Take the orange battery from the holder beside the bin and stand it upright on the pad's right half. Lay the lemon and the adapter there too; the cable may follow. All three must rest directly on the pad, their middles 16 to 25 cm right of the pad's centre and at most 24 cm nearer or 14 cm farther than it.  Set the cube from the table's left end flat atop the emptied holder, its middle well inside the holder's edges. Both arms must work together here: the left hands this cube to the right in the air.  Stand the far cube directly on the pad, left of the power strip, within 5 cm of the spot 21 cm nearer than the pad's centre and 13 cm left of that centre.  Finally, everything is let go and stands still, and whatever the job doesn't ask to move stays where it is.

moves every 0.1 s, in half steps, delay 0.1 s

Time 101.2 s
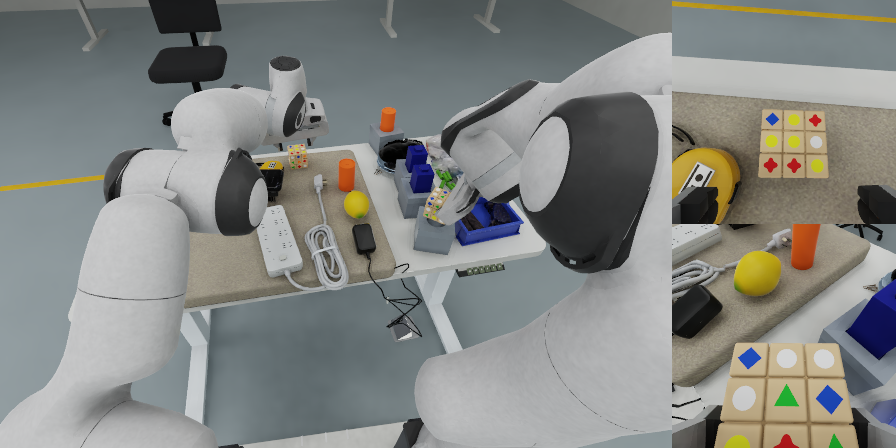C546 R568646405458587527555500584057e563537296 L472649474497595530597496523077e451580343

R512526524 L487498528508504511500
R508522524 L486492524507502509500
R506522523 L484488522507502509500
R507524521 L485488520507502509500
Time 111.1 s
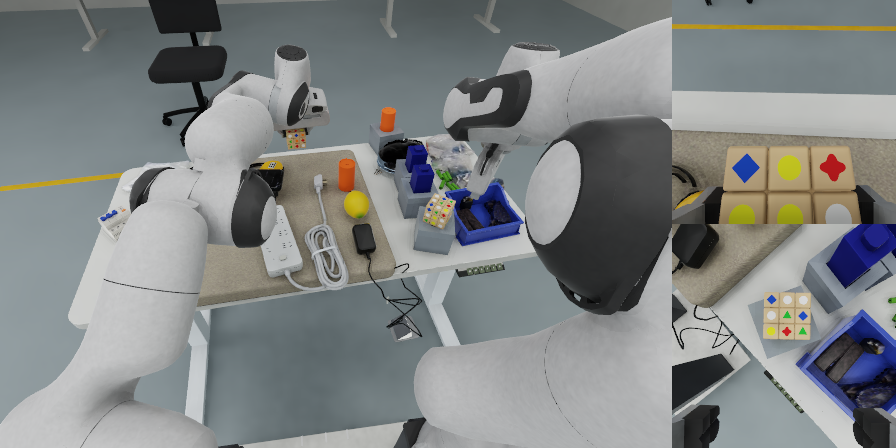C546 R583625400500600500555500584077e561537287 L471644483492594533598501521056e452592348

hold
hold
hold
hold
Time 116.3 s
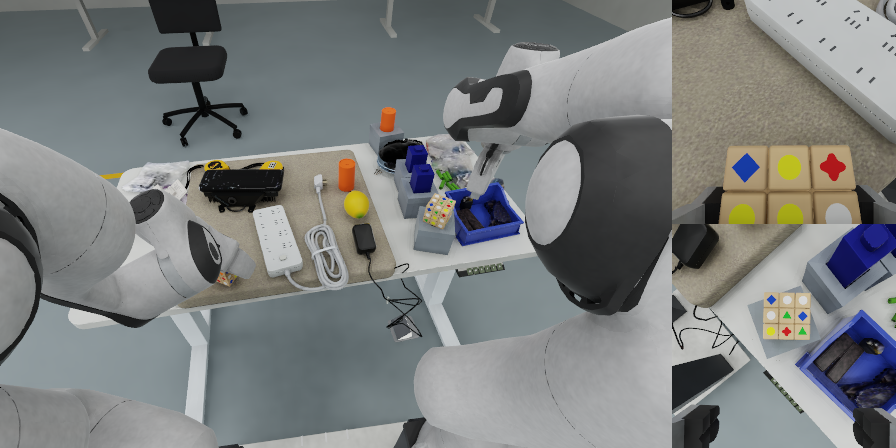C546 R583625400500600500555500584077e561537287 L438661371514594531592500460056e433537274

L501512529
L501506531
L501502531
L501502531
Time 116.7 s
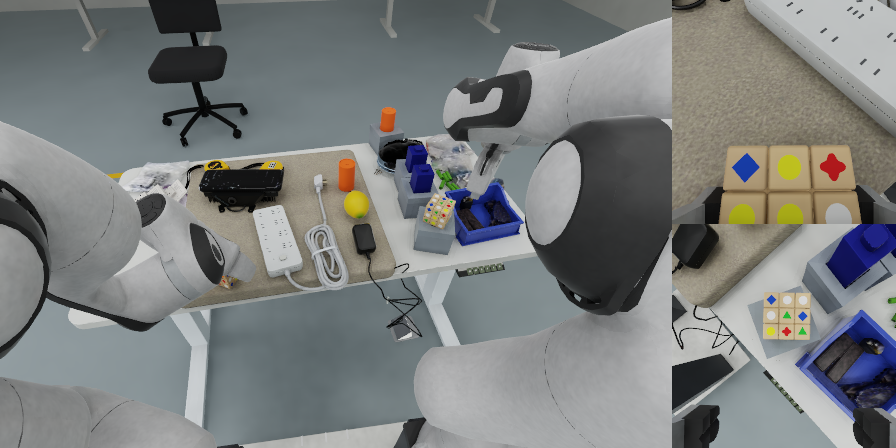C546 R583625400500600500555500584077e561537287 L438662371514594531592500460056e433537276

L503502531
L503502531
L503502531
L503502531
L503502531
L502502527
L501504520
L498504512
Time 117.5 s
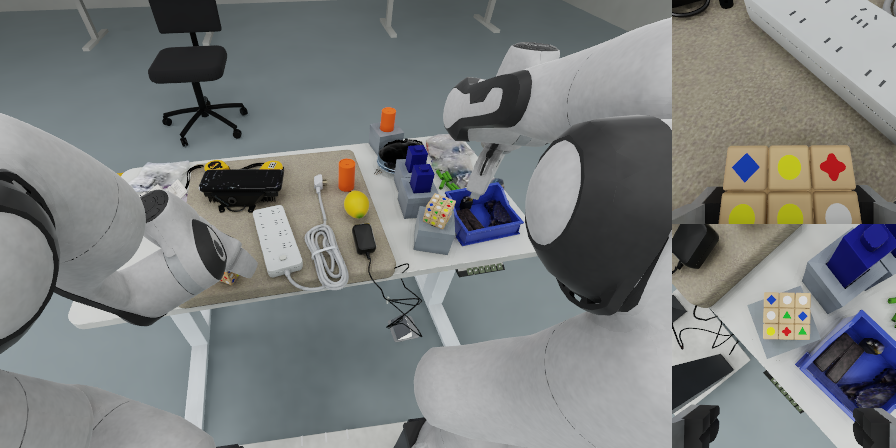C546 R583625400500600500555500584077e561537287 L438662374514594532592500460056e433537278

L499502506
hold
hold
hold
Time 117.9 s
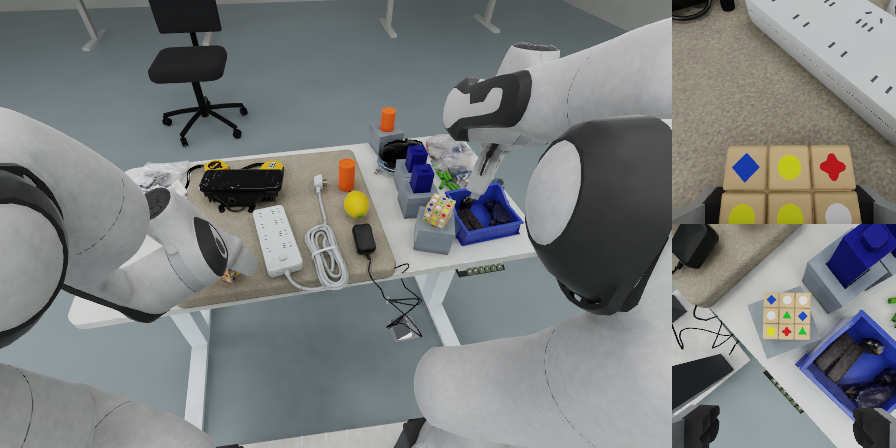C546 R583625400500600500555500584077e561537287 L438662375514594532592500460056e434537280

L498502498498498500523
L498502498498498500523
L498500498498498500516
L500500500
hold
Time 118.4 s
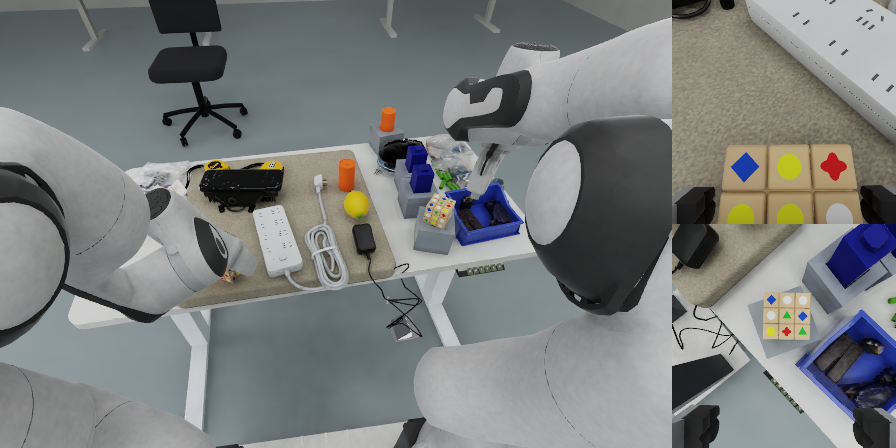C546 R583625400500600500555500584077e561537287 L438663375513594531592500460078e434537280

hold
hold
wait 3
L500476498
L500454498
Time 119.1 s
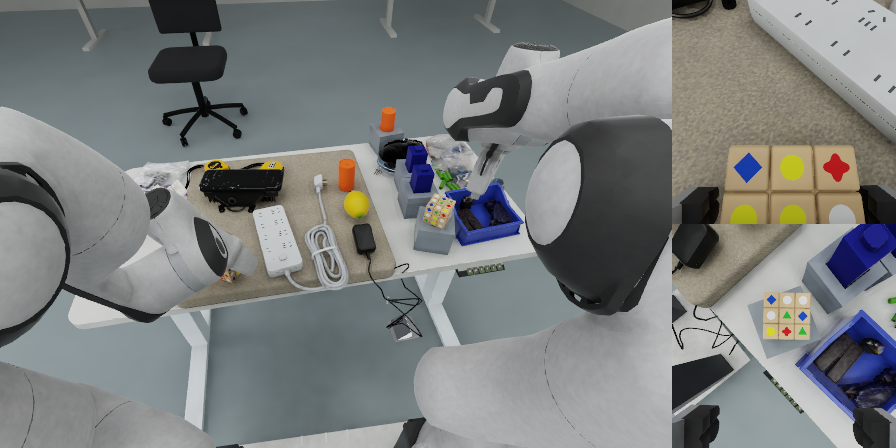C546 R583625400500600500555500584077e561537287 L438663375513594531592500461076e434537280

L501430496
L501408492
L499396484494502501500
L498392477485502504500
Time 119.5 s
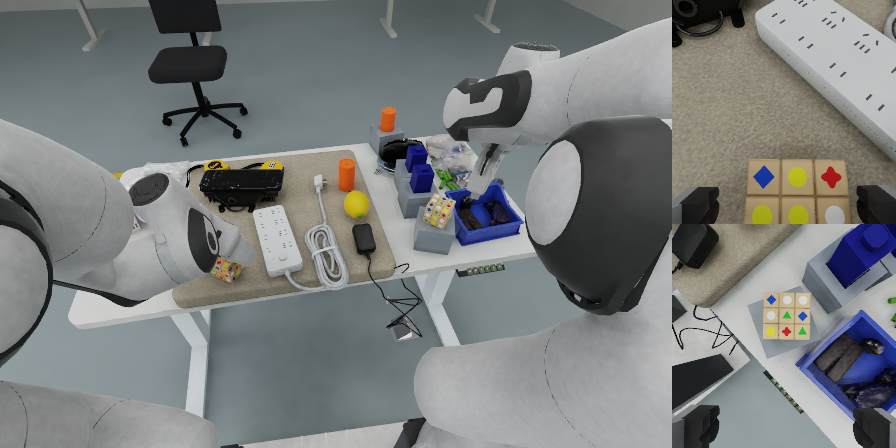C546 R583625400500600500555500584077e561537287 L437655377512595530592500461076e434537273

L493394470476500510500
L487396470470500513500
L483400469467500515500
L481402469465500517500
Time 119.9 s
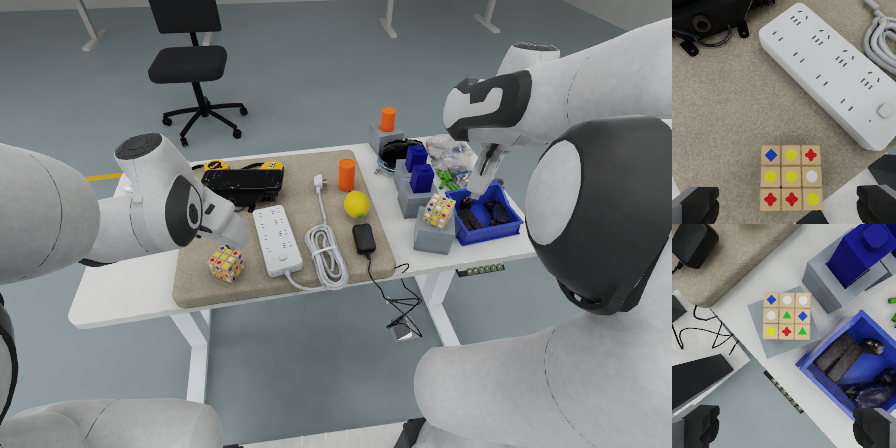C546 R583625400500600500555500584077e561537287 L436641374509598518592499460076e436537261

L482408471469500515500
L484414473471498514500
L489440480480500509500
L494464485489500506500
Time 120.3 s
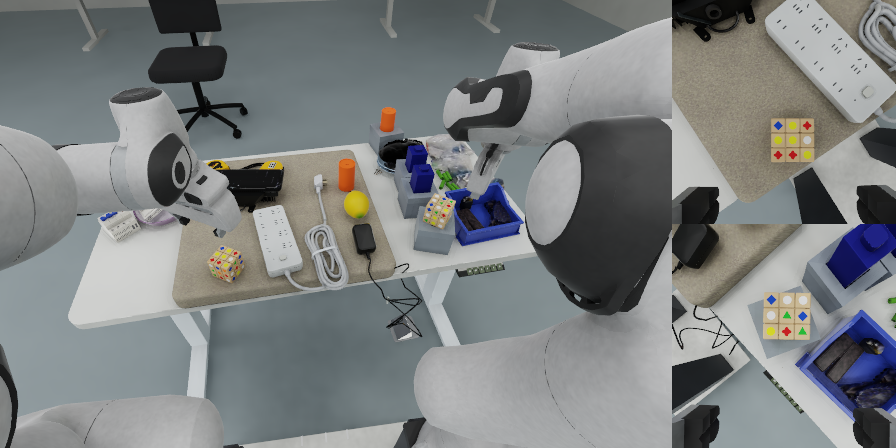C546 R583625400500600500555500584077e561537287 L433629372502600504592499460076e438538256

L498484486493500505500
L500492486
L502494486
L502494488
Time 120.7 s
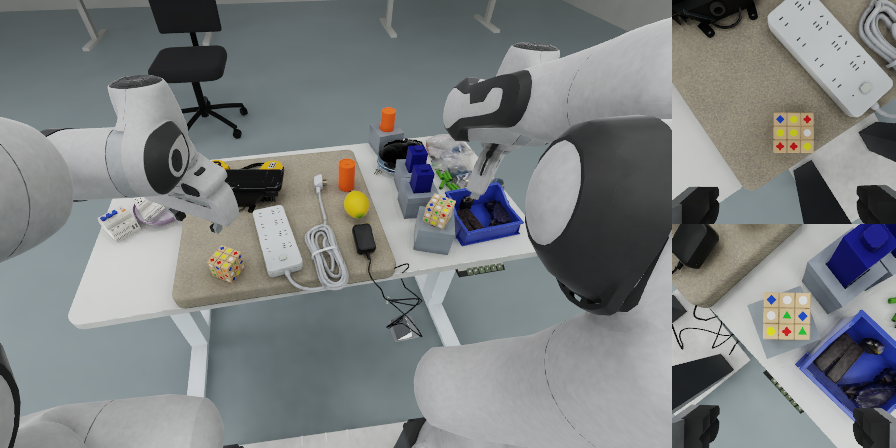C546 R583625400500600500555500584077e561537287 L433626371501600501592499461076e438538256

L500494488
L500494488
L500494488
L500494490
L500494490
L502492490
L501492492
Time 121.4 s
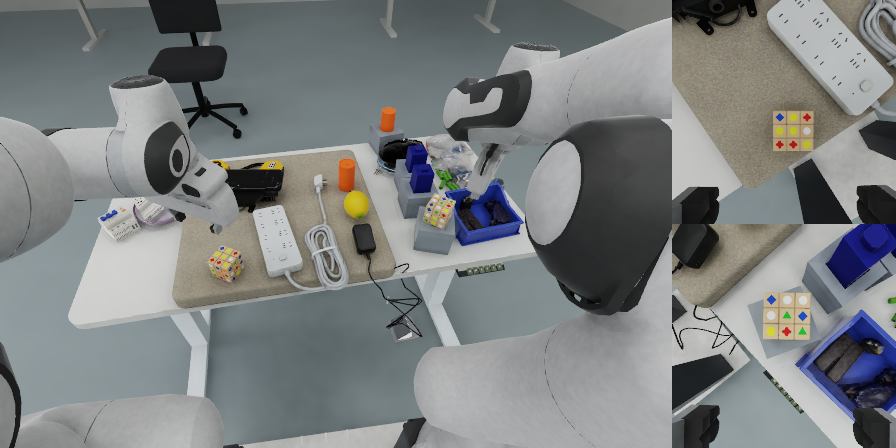C546 R583625400500600500555500584077e561537287 L433626371501600500592500461076e438538256

L501492492
L499492492
L499492492
L499492492
L501492492
L501492492
L501492494
L501494494
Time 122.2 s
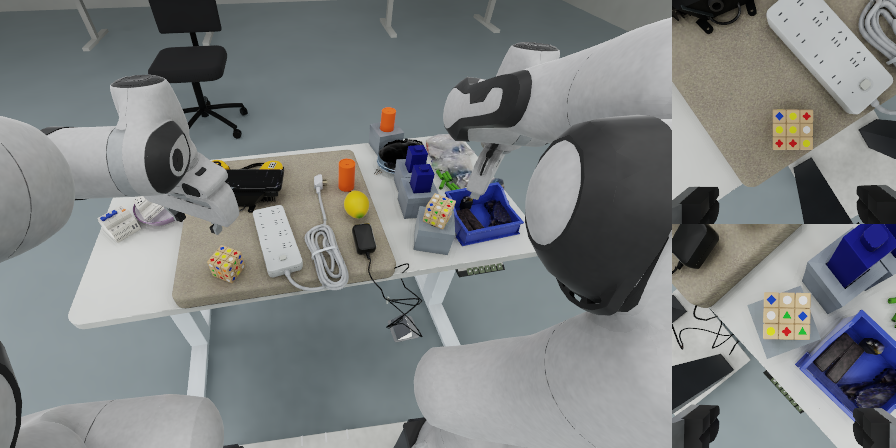C546 R583625400500600500555500584077e561537287 L433626371500600500592500461076e439538256

L501494494
L501494494
L501494494
L499494494
L499494494
L499496494
L501498496
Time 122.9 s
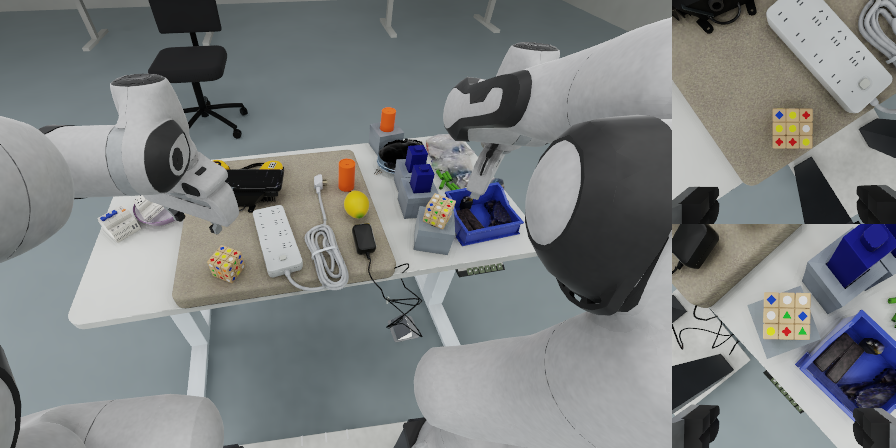C546 R583625400500600500555500584077e561537287 L433626370500600499592500461076e439538256

L501498496
hold
hold
hold
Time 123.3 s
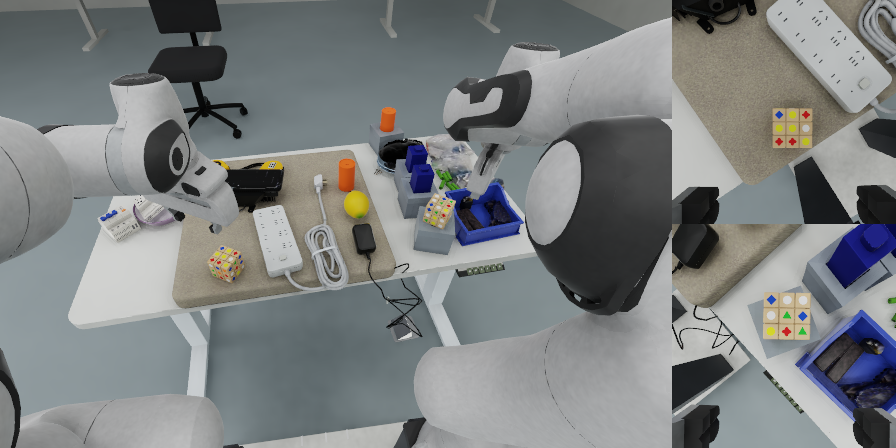C546 R583625400500600500555500584077e561537287 L433626370500600499592500461076e439538255

hold
hold
hold
hold
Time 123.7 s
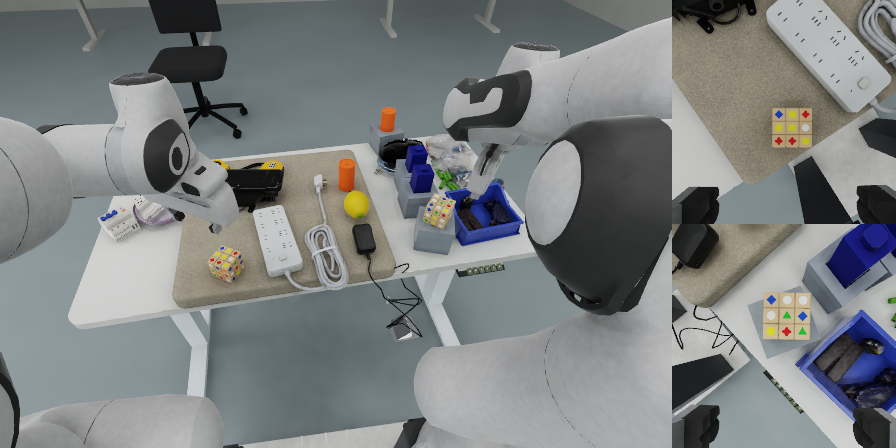C546 R583625400500600500555500584077e561537287 L433625370500600499592500461076e439538255

done
